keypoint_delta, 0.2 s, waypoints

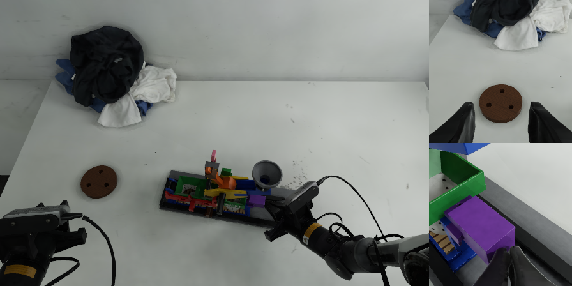R 142 721 308, -52 51 68, 80 1 60, 0. L -294 517 213, -13 40 91, 99 4 12, 35. Camera 774, 0 82 57, 100 0 0

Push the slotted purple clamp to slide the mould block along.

R490500506500498502500498502 L500500500504500501496500499
